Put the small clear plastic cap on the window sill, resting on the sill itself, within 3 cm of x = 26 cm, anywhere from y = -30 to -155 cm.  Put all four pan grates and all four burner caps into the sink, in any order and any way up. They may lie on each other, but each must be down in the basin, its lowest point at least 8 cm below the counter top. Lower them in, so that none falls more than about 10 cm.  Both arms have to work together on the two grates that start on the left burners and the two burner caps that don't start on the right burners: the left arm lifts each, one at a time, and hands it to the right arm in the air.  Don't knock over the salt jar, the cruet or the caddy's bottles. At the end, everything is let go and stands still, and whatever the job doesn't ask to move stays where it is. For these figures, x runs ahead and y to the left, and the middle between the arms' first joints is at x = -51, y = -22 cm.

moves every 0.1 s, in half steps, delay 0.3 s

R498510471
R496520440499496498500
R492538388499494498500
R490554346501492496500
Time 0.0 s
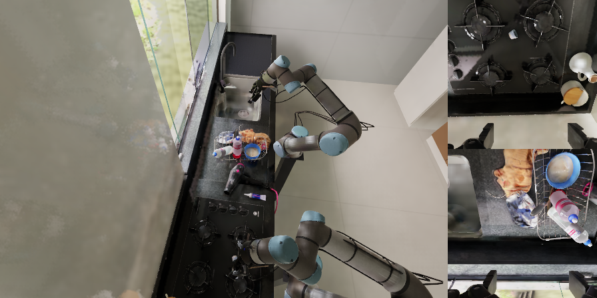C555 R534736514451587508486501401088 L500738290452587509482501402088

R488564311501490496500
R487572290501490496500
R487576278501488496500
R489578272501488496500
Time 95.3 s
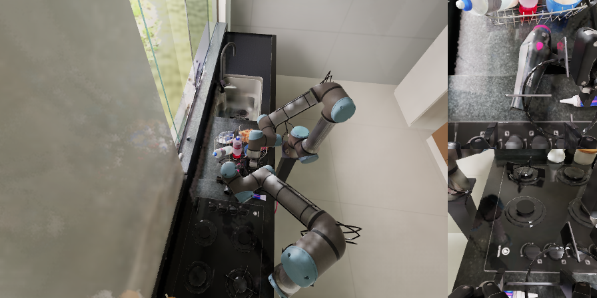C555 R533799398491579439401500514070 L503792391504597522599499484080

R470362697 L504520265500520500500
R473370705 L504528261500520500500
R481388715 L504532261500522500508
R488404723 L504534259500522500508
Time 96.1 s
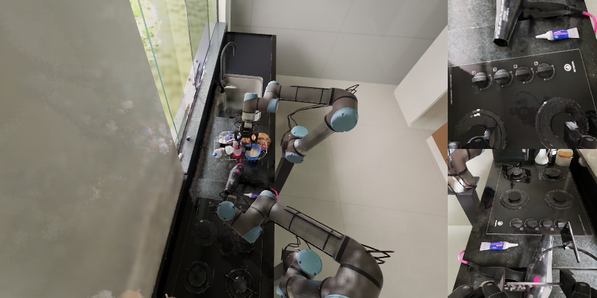C555 R526772446491579439401500514070 L501790339507597521595500470082

R519490746 L505542263500520500500
R521498745 L505550263500520500500
R524508746 L502580285500516500500
R526514746 L499608307500512500500
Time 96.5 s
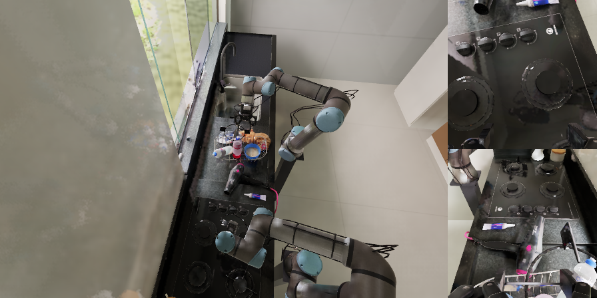C555 R526766474491579439401500514070 L501794310509597521592500462088

R527524745 L499620358500508500500
R529532744 L500624404
R533542743 L501594444
R535552742 L502564470
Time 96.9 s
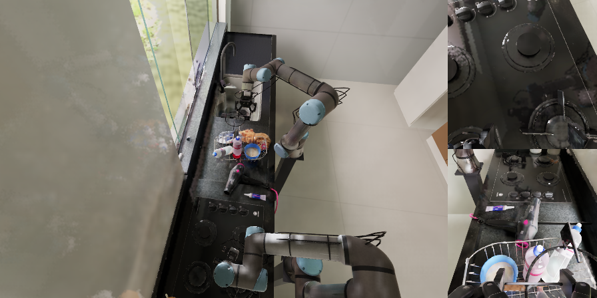C555 R529767503491579439401499514070 L501802284510597520589500455088

R538564739 L501536485
R541572734 L502518493
R542586731 L501510497
R544596726 L502504499
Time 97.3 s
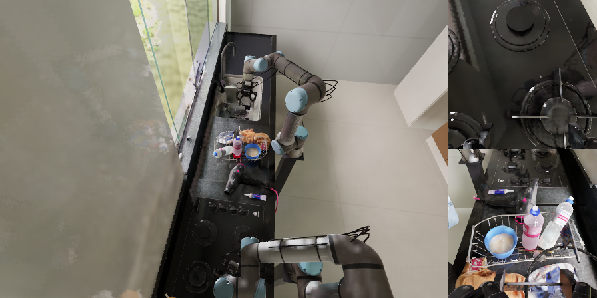C555 R531770529491579439401499514070 L501814276510597520589500454088

R547608721
R547616717
R546630707
R545642698
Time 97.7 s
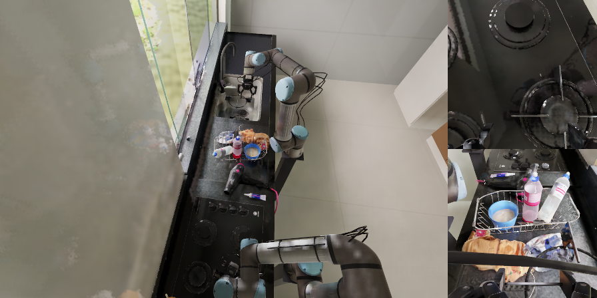C555 R536780560491579439401500514070 L501816275510597520589500454088

R543662680
R539678664
R533700635
R528716609
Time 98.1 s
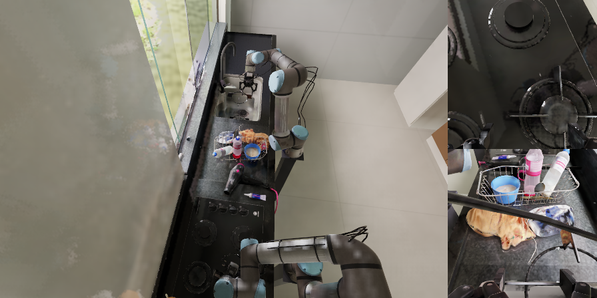C555 R541795585491579439401499514070 L501816275510597520589500454088

R520730576
R514738550
R509744526
R507748513
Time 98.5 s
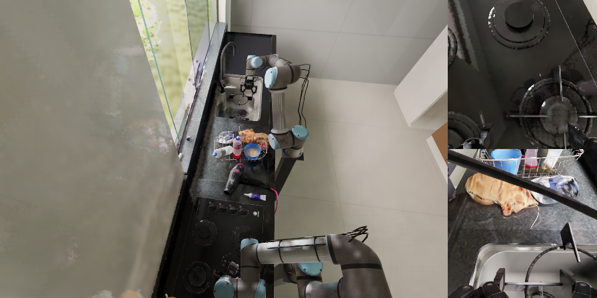C555 R545818602491579439401499514070 L501816275510597520589500454088

R506732504
R504714501
R504678499
R503648497
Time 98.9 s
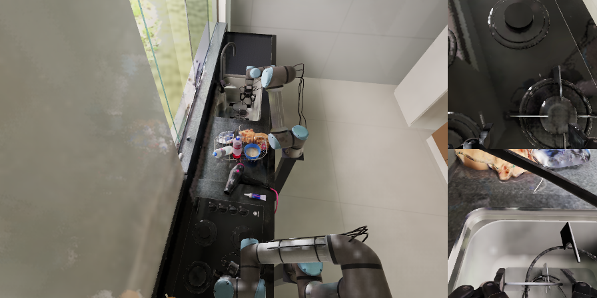C555 R546846607491579439401499514070 L501816275510597520589500454088

R503602497499500498514
R503564497499500498512
R504536499499500498512
R504520499499502498512
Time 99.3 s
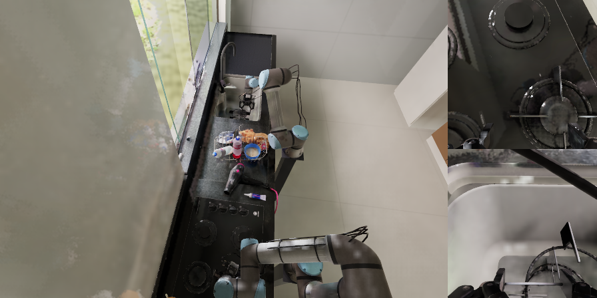C555 R546868607491579439401499514070 L501816275510597520589500454088

R502510499500502500512
R502508499
R502504499
R502504499
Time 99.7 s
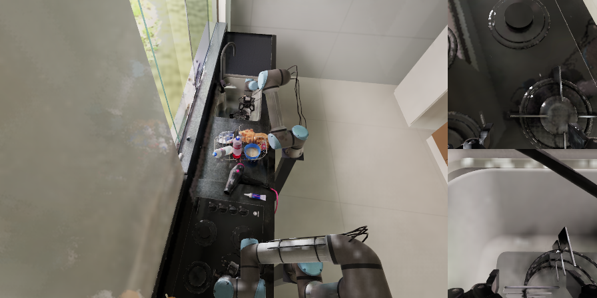C555 R547874607491579439401500514082 L501816275510597520589500454088

hold
hold
hold
hold
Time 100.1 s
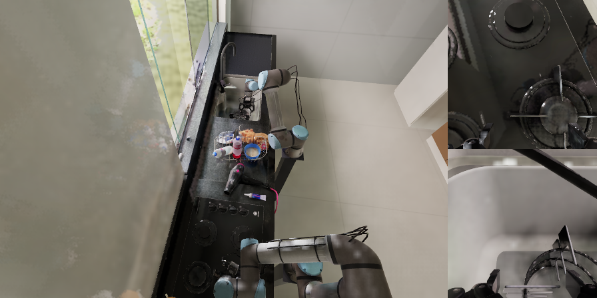C555 R547875607491579439401500515081 L501816275510597520589500454088

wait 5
R501470510 L503526501
R504442522 L503550503
R496390525 L507576508
R487346524 L508594512
R468320492 L510594516
R450306460 L510588516
R440304421 L509570514
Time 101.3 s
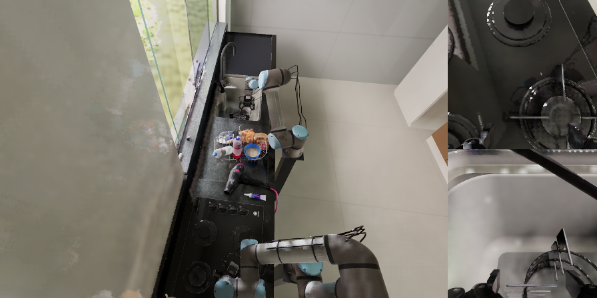C555 R547869608491579439401500515081 L501820275510597520589500454088

R438306392 L508552510
R448314366 L506534506
R457320348 L503518503
R467328336 L503510501500500500460
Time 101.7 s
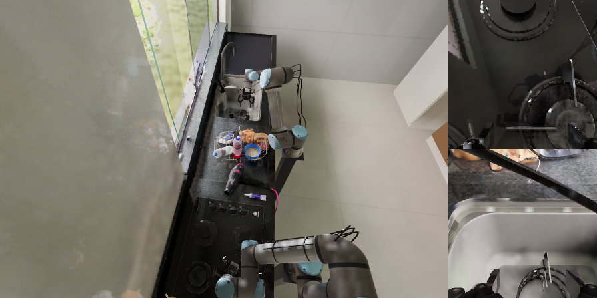C555 R542847605491579439401500515081 L502831277510597520589500454088

R475334327 L501504502500500500460
R483340319 L501500502500500500460
R488344316
R491350312 L500498500500500500460
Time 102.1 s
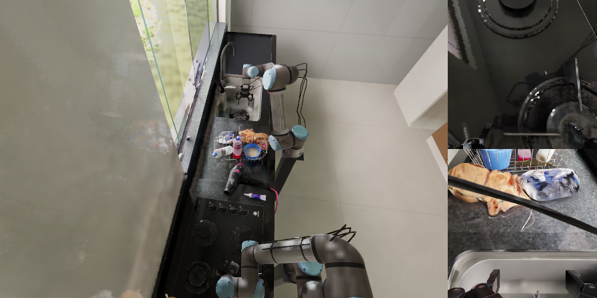C555 R537828591491579439401500515081 L502834277510597520589500454088

R492354310 L500496500500500500460
R492362303 L500474500500500500460
R492370299 L500450500500500500460
R490382291 L500402506
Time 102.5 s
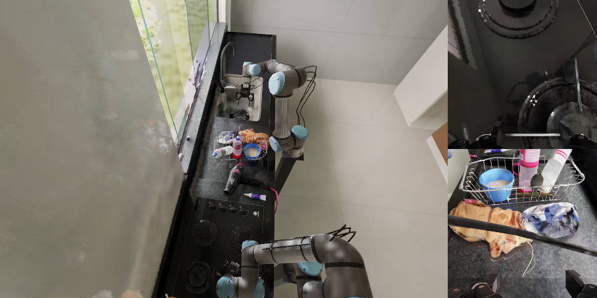C555 R534806567491579439401500515081 L502834278510597520589500454069

R490390285 L500360511
R488404279 L501358561500494500490
R488416275 L500366608500488500490
R487432271 L501400659500482500490
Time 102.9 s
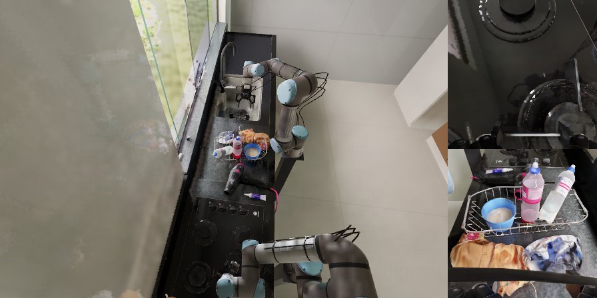C555 R533790543491579439401500515081 L503829278510597520589500454069

R488446269 L501428693500478500490
R487462284 L502450714500476500490
R489474300 L503464724500474500490
R489486307 L503472730500474500490
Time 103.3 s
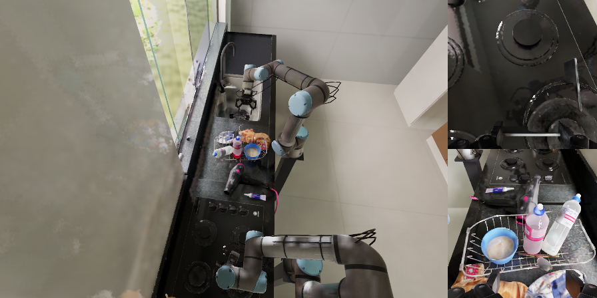C555 R531779516491579439401500515081 L502813289510598520590500457069

R490492310 L504476732500474500490
R492500297 L505476734500474500490
R493504284 L503476735500476500490
R498510274 L503476735503478501490
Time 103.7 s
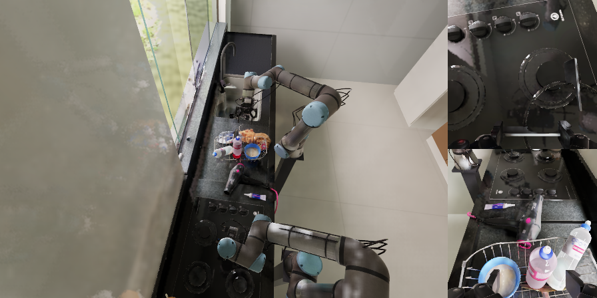C555 R530776494491579439401500515081 L502809311508598521594500466069

R502514266 L503476735503480501490
R507520264 L503478735503484501490
R513524262 L503478737500486500490
R517528261 L505478734500488500490
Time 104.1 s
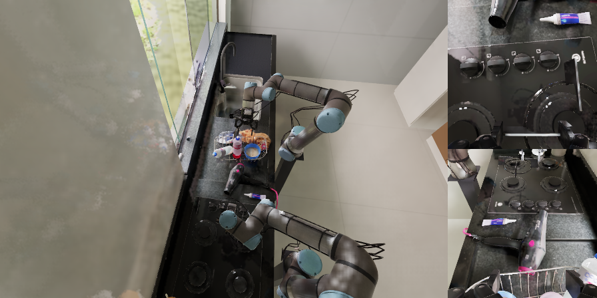C555 R528776466491579440401500515081 L503806343506598521597499477069

R521532261 L504478732500490500490
R526534262 L502480703500494500490
R529538265 L503482677
R530536292 L502486625
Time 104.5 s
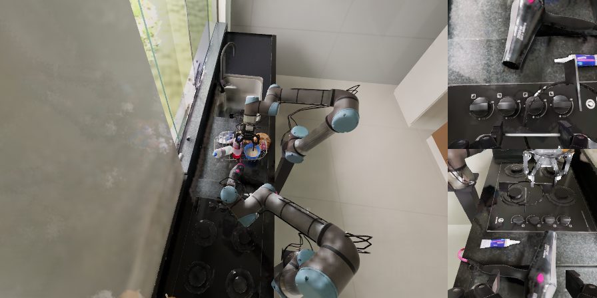C555 R529779438491579440401500515081 L503804371504597522599500483069

R529534318 L502492578
R523524373 L500494542
R516516418 L499496522
R510510456 L500498511
